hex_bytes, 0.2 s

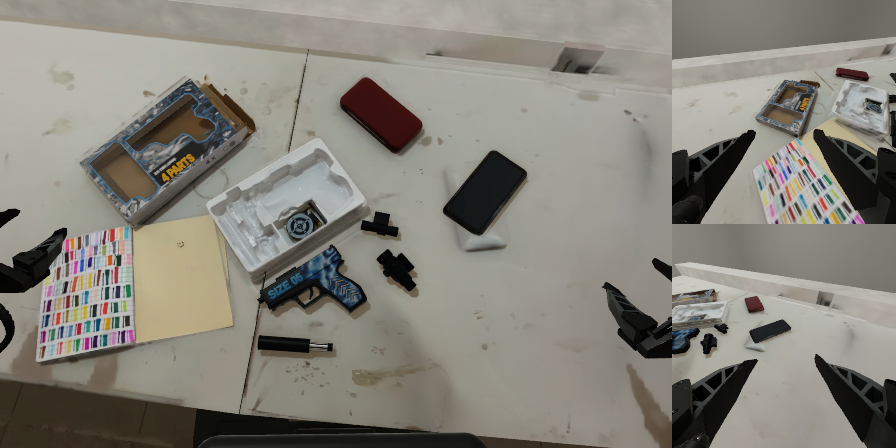R 402 645 173, -30 54 79, 94 0 35, 82. L -420 643 249, 28 59 76, 93 2 -36, 82. Camera 806, 0 93 36, 100 0 0

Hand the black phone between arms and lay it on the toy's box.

87286D8B276D889869000800800800800800800000
